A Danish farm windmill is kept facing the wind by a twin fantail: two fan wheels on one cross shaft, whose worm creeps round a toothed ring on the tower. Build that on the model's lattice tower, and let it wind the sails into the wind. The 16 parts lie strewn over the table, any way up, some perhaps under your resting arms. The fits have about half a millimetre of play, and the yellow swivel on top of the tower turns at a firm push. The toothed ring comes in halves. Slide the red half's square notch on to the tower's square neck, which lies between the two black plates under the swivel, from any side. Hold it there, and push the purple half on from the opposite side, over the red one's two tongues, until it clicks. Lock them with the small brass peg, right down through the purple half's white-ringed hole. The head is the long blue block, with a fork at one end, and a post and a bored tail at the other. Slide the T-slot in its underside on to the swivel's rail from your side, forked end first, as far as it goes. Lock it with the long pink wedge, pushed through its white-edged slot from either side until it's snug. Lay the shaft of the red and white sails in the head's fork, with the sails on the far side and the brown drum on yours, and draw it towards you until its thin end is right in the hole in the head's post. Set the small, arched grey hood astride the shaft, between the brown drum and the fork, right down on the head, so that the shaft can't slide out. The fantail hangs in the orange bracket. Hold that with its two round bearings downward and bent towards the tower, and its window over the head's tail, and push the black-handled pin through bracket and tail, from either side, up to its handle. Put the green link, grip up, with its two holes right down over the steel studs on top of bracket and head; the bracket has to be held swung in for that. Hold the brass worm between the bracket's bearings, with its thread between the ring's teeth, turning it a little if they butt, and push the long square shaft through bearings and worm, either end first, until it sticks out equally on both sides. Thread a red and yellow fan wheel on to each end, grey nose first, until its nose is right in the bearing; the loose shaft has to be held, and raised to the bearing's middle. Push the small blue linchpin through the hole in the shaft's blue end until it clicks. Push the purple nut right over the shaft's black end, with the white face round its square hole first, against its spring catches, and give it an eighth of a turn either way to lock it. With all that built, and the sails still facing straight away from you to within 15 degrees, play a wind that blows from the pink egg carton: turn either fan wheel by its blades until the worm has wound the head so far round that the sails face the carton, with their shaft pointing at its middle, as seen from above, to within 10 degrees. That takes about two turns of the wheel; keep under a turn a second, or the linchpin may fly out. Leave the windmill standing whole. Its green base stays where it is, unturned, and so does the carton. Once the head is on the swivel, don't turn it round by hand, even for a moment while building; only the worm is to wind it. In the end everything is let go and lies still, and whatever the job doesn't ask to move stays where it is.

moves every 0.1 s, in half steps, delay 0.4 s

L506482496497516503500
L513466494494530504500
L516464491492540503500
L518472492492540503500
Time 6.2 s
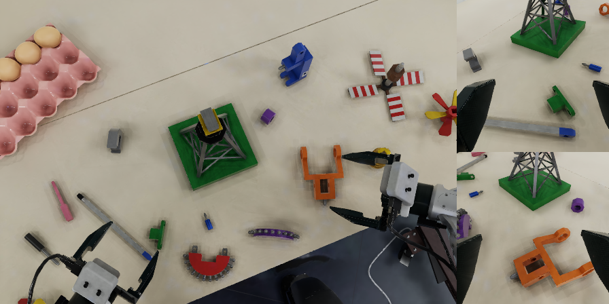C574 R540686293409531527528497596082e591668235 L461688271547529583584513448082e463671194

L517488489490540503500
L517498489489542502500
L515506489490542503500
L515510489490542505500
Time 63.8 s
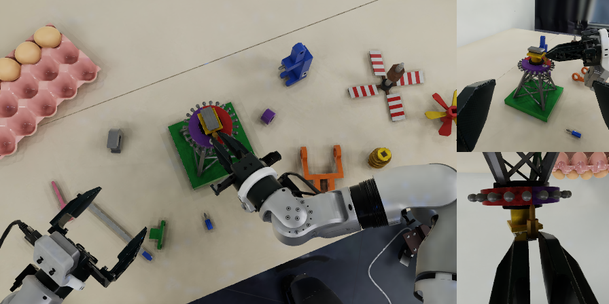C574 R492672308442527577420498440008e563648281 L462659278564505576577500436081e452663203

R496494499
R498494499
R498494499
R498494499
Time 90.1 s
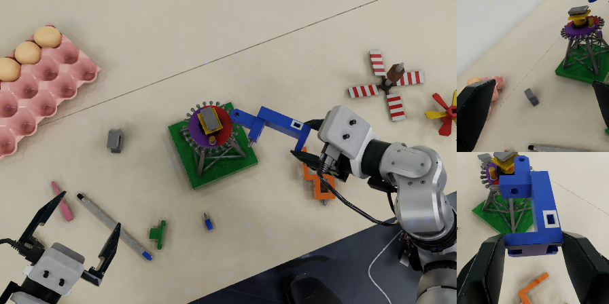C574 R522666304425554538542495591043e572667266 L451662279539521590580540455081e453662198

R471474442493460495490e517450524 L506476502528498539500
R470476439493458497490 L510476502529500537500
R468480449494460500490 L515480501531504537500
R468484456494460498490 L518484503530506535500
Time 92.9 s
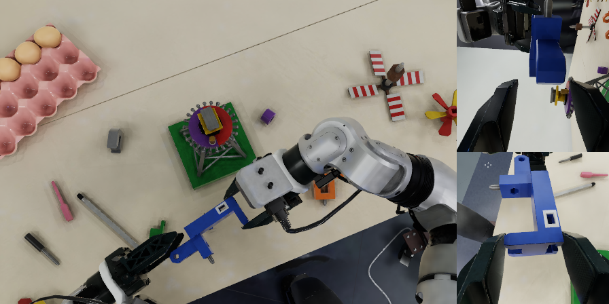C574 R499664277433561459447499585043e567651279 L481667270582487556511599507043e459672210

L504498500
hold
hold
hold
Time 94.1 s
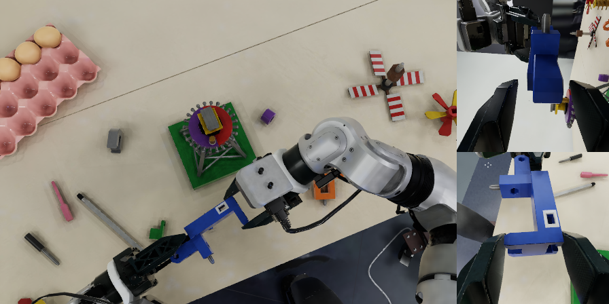C574 R499664277433561459447499585043e567651279 L484668270583486554511599508043e458671209

L517498513e489490500
L515496510e487488501
L515496510
L517494511
L513496511
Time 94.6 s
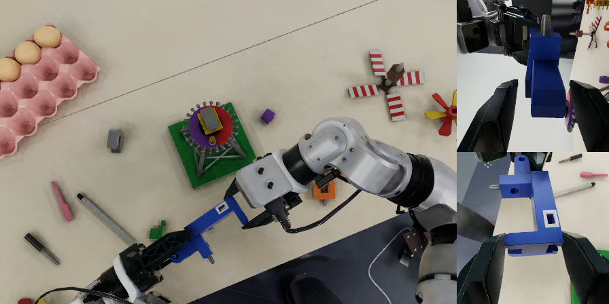C574 R499664277433561459447499585043e567651279 L486667271583487554511599507043e458671209

L512496509
L512496509
L509496505
L505498504e493494502
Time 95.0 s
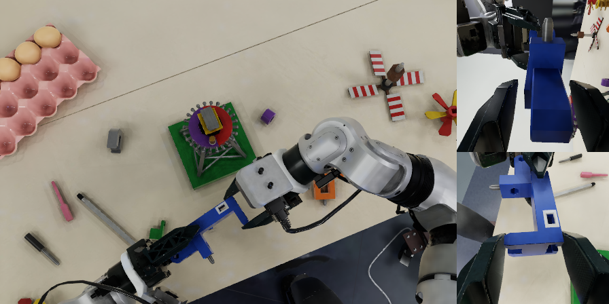C574 R499664277433561459447499585043e567651279 L489667273583487554511599507043e457670209

L504498501502502501460e493494502
L502498501502502501460
L501500503502500501473
L501500503502500501473
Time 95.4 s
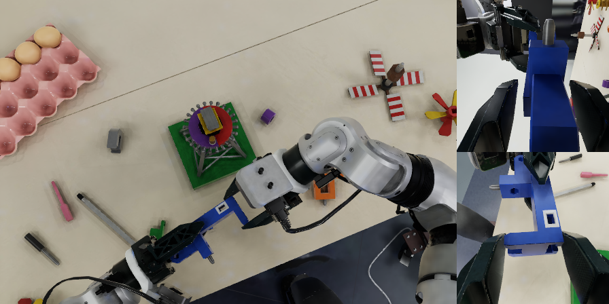C574 R499664277433561459447499585043e567651279 L490667274583486554512599507043e457670210

L501500503500500500473
hold
hold
hold
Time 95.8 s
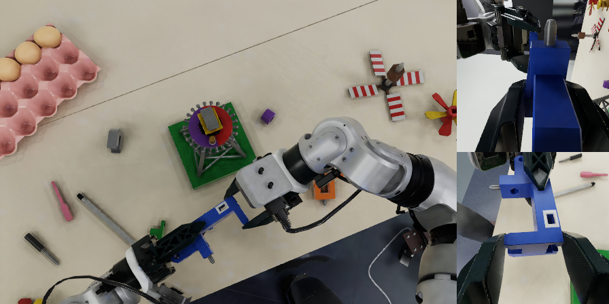C574 R499664277433562459447499585043e567651279 L490667274583486554512599507028e456669210

hold
R500500500500500500526
R500500500500500500526
R501500498500500500522
R500502500500500500505
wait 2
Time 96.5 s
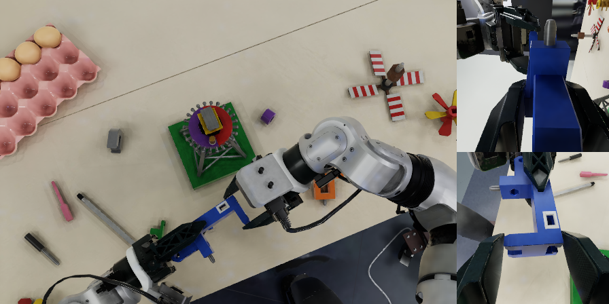C574 R499664277433562459447499585055e567651279 L491667274583487554511599507028e456669210

hold
R517486511
R535470520
R551462534497510507500
R558462539496516516500
R544474530496514516500
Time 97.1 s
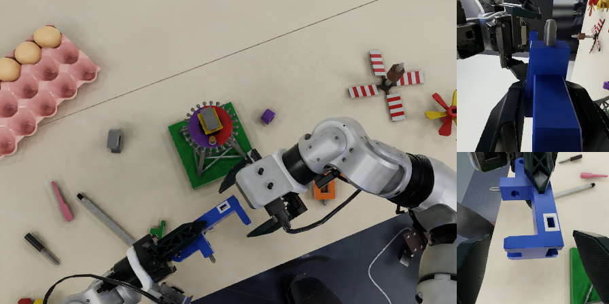C574 R499664277433562459447498585068e568650278 L491667274583486554512599507028e456669210

R536482529497518520500
R535490531496524526500e551510462
R545494539495530530515e557514451
R543486540498530533514
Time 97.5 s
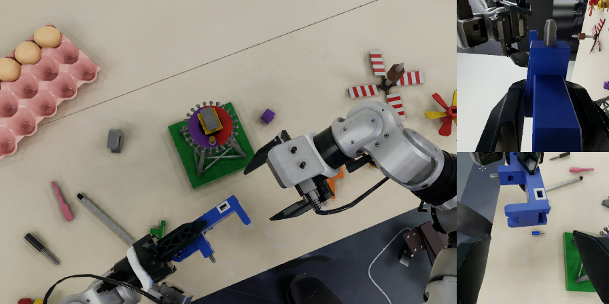C574 R508660283428559463453498588068e575649276 L491667274583486554512599507028e456669210

R540486541497530535508
R544486542498532533500
R546486543498534533500
R547486544499534532500
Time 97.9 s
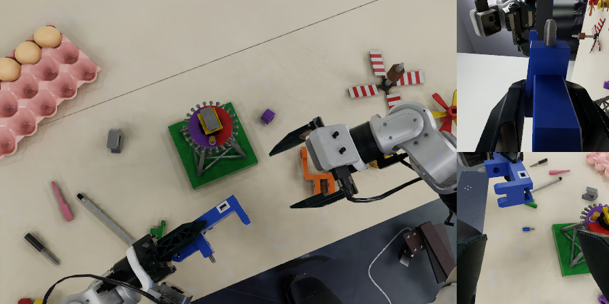C574 R516660288416547473468497595077e583651269 L491667274583486554512599507028e456669210

R544488541499532530500
R540490535499526525500
R532492527498522521500
R519492518499512513500
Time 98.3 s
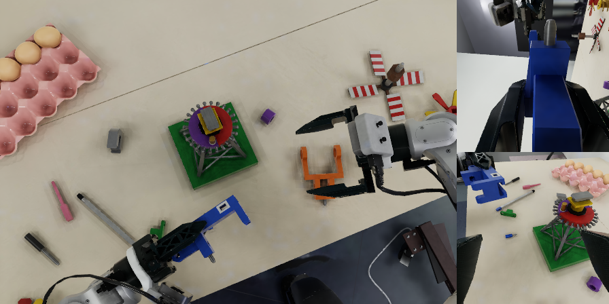C574 R524660295405529490488497599082e588657261 L491667274583486554512599507028e456669210

R517494513498510510500
R517498513499510508500
R517498511498510510500
R515498510498510510500
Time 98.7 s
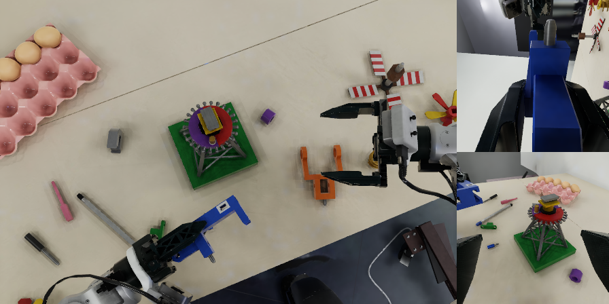C574 R530659301401515505505497600082e589661256 L491667274583486554512599507028e456669210

R515498510496510509500
R514498509497508507500
R514500508497508507500
R509500504498504506500
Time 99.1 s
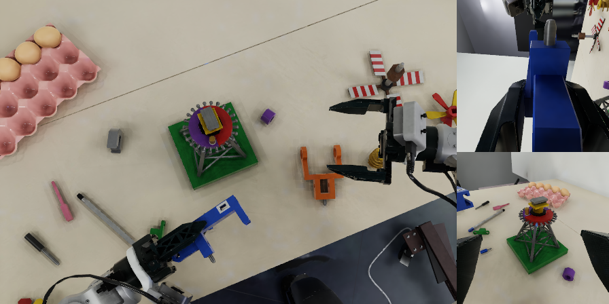C574 R533659304401510511511498599082e589662254 L491667274583486554512599507028e456669210

R504500500
hold
hold
hold
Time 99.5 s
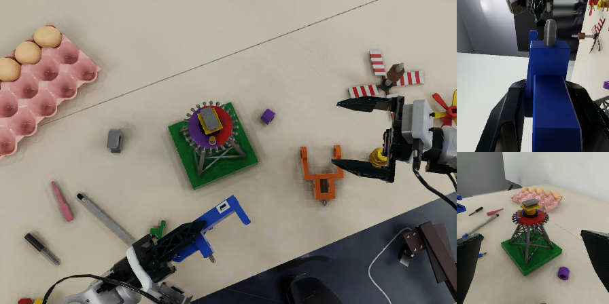C574 R535659305401506516516500599082e589663253 L491667274583486554512599507028e456669210

Le480478497
Le463454496
L504502500e460448500
L506498500
hold
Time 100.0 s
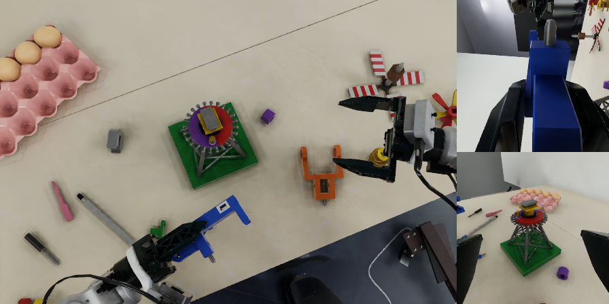C574 R535659306402505516517501599082e589664253 L490667274583486554512599507028e455668210

hold
L496498499
hold
hold
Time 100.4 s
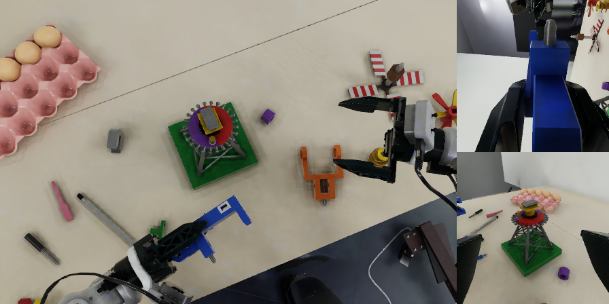C574 R535659305401505516516501599082e589664253 L491667274583487553512599507028e451663210

hold
hold
hold
hold
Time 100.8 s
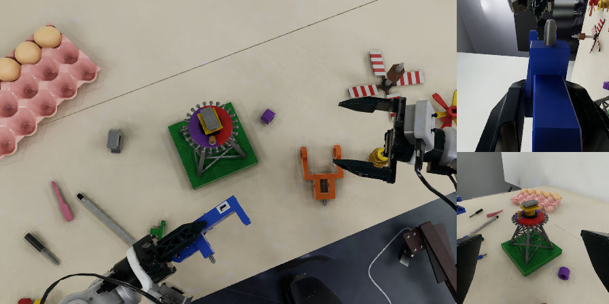C574 R535659305401505516516501599082e589664253 L491667274583486554512599507028e450662209

L489458506504500491490
L480416514507502481490
L472382517509502471490
L468372518509502465490
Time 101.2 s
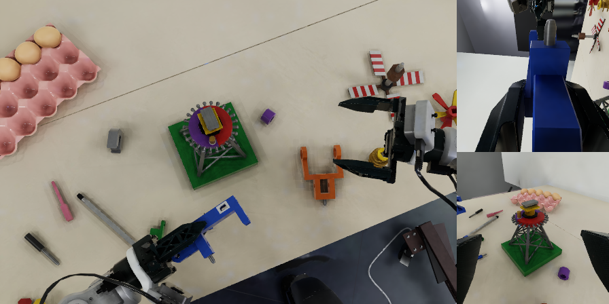C574 R535659305401505516516501599082e589664253 L490667274583486554512599507028e450661210

L463378518507496460490
L461386517504492456490
L462406515502486456490
L465418514502484456490
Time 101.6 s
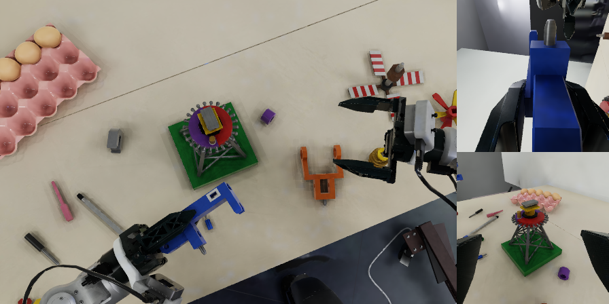C574 R535659305401505516516501599082e589664253 L487652277581475552523597512028e448657212

L468434511499482457490
L466440511499480457490
L469450509499478459490
L469456509498476461490
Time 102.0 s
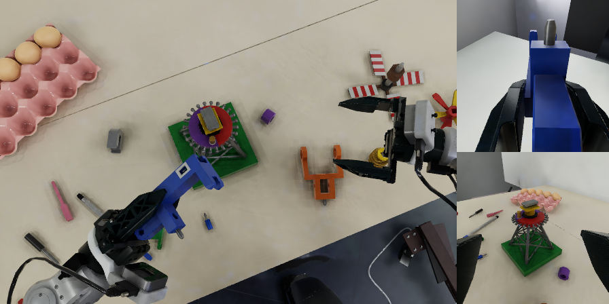C574 R535659305401505516516501599082e589664253 L481633279570454555546588516028e446653213

L475466510495476462490
L477472510493476461490
L484484515491478462490
L487494517489478462490
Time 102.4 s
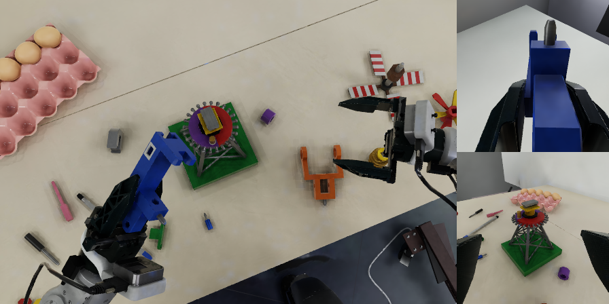C574 R535659305401505516516501599082e589664253 L476624281548439563565573521028e446653211

L494506521485480462490
L500516522482480463490
L505528526479482466490
L509536527476484467490
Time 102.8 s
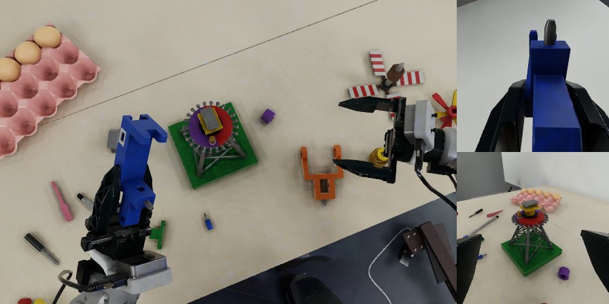C574 R535659305401505516516501599082e589664253 L473619283523433571577557528028e447655211

L515546529474486468490
L519552529474486468490
L523558530471486470490
L525562529471488470490
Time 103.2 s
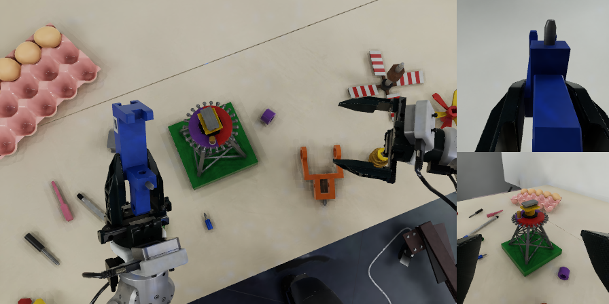C574 R535659305401505516516501599082e589664253 L473622288499439579586540532028e450660216

L529566524471488470490
L532570523473488470490
L537572516474488473490
L539574511475490475490
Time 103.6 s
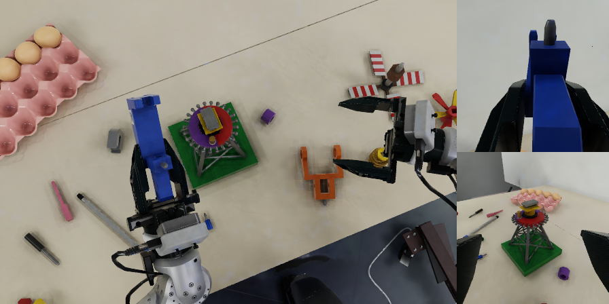C574 R535659305401505516516501599082e589664253 L476631293482455588591526532028e457667225

L535560505482492480490
L537560497485494484490
L544560491488496487490
L548562486490496486490
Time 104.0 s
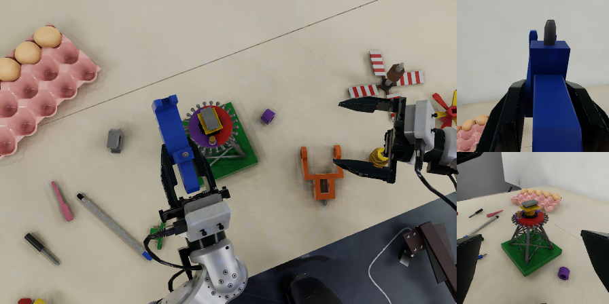C574 R535659305401505516516501599082e589664253 L483645296468478592593512535028e469674231

L536538490495498490490
L536534490497498490490
L534536489498498493490
L537538488498498493490
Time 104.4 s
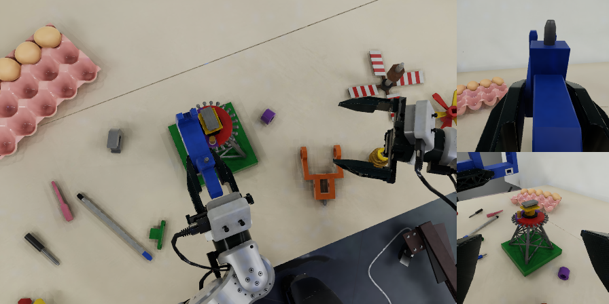C574 R535659305401505516516501599082e589664253 L489655296464491593593507537028e476677230

L533530491500500494490e535512477
L531520492500500494490e536510479
L524512494
L516502504505502498490
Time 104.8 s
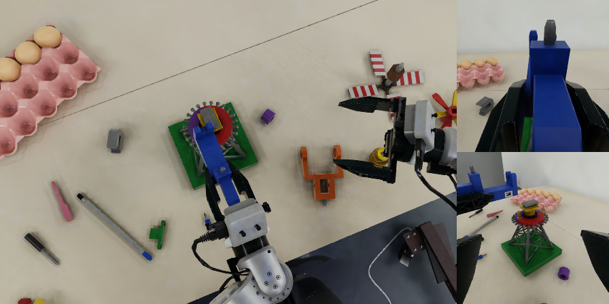C574 R535659305401505516516501599082e589664253 L494664294462498592592504538028e481680227

L511500511
L510498514503502497490
L507496515
L507498515
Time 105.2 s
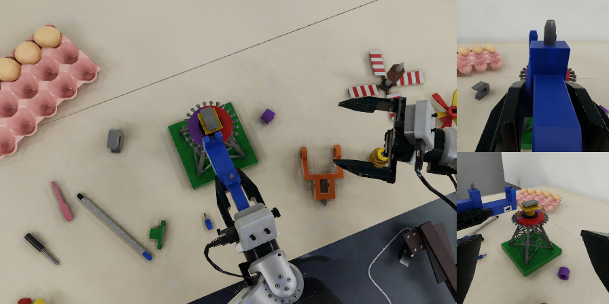C574 R535659305401505516516501599082e589664253 L497669293460502592592502540028e485681224

L508498514
L510494508e515500499
L511492504e516502498
L511490500
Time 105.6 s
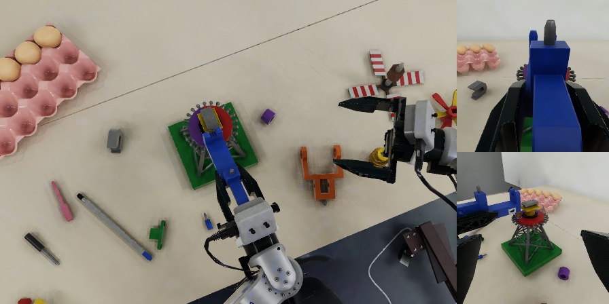C574 R535659305401505516516501599082e589664253 L497671296460502592592501540028e486681225

L509490499
L509490499
L511490500
L509492499
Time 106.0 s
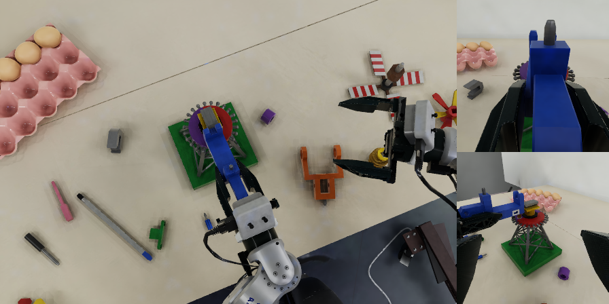C574 R535659305401505516516501599082e589664253 L497671297460503592592500540028e487681225

L507496498
L504498500
hold
hold
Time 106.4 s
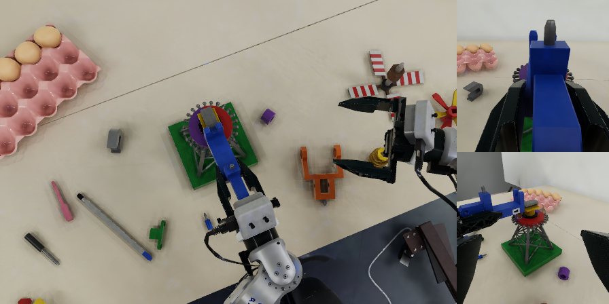C574 R535659305401505516516501599082e589664253 L497671297460502592592500540028e487681225

hold
L499498502
L500496504
L499498504
L496500505
L496500505
L496500505
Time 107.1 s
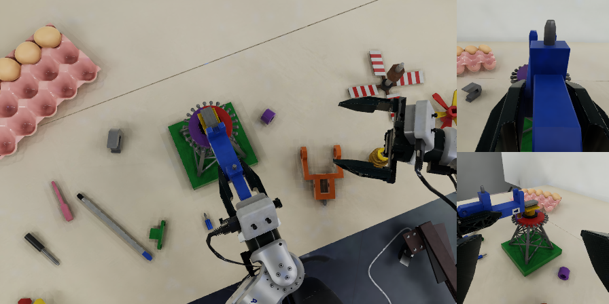C574 R535659305401505516516501599082e589664253 L498670297461501592592500539028e487681225

L496500505
L497500503
L497500503
L498500506
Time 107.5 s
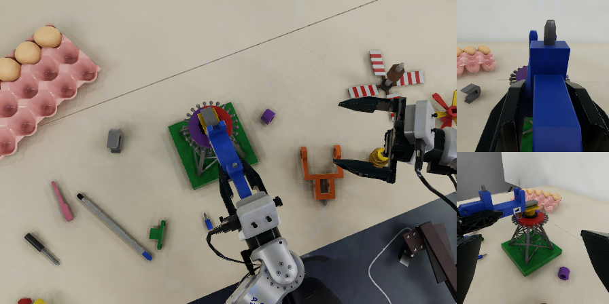C574 R535659305401505516516501599082e589664253 L498670298461501592592500539028e488681225

L497500507
L497502507
L495502507
L495502507
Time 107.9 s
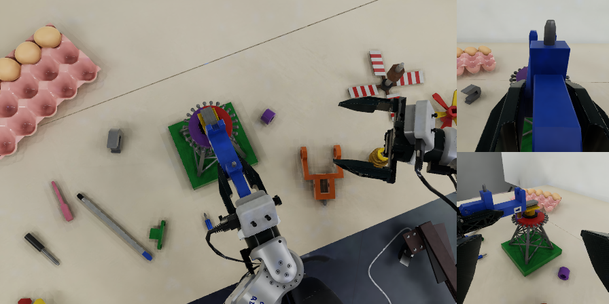C574 R535659305401505516516501599082e589664253 L498670298461501592592500539028e488681226

L497500507
L497500507
L498500506
L499500504
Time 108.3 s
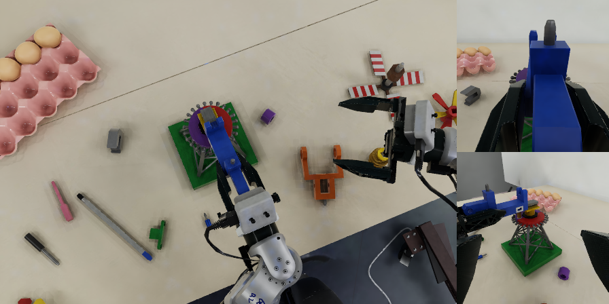C574 R535659305401505516516501599082e589664253 L497670299461501592592500539028e487681226

hold
hold
L499500504503500499490
L497500507
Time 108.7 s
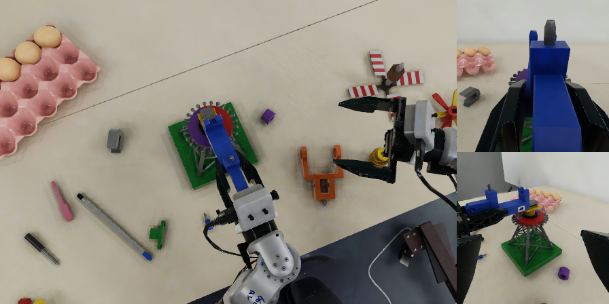C574 R535659305401505516516501599082e589664253 L497670300461501592592500539028e487681227

L495500507
L495500507502502501490
L495500509
L494500510
L494500510
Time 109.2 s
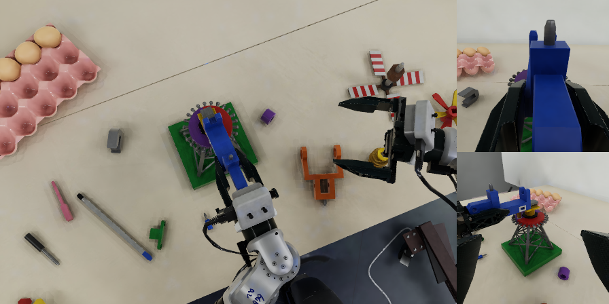C574 R535659305401505516516501599082e589664253 L497670301461500592592499539028e487680227

L494500510
L494500510
L494500510
L493500512
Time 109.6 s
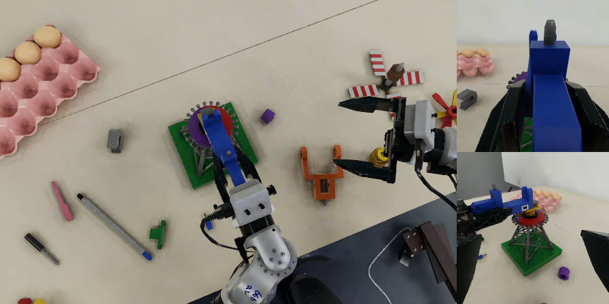C574 R535659305401505516516501599082e589664253 L496670302461500592592499539028e487680228

L493500512
L493500512
L493500512
L500500500
